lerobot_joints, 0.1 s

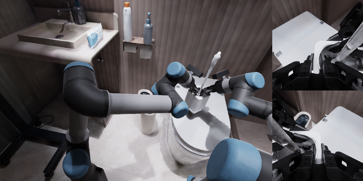R joints -195 -98 115 -133 -55 -50, 548 -212 642, 50 47 -73, 69 -73 0, 14. L joints -236 -74 94 -153 -81 -7, 548 -153 643, 51 -48 -72, -71 -71 -3, 14. Camera -196 -1 1234, 71 21 -67, 28 -96 0
{"right_j1.pos": -195.0, "right_j2.pos": -98.1, "right_j3.pos": 115.2, "right_j4.pos": -133.2, "right_j5.pos": -54.6, "right_j6.pos": -50.0, "right_grip.pos": 16, "left_j1.pos": -235.6, "left_j2.pos": -74.2, "left_j3.pos": 93.8, "left_j4.pos": -152.8, "left_j5.pos": -81.3, "left_j6.pos": -6.6, "left_grip.pos": 17}

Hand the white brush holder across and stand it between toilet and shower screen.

{"right_j1.pos": -195.0, "right_j2.pos": -98.1, "right_j3.pos": 115.2, "right_j4.pos": -133.2, "right_j5.pos": -54.6, "right_j6.pos": -50.0, "right_grip.pos": 0, "left_j1.pos": -235.6, "left_j2.pos": -74.2, "left_j3.pos": 93.8, "left_j4.pos": -152.8, "left_j5.pos": -81.3, "left_j6.pos": -6.6, "left_grip.pos": 4}
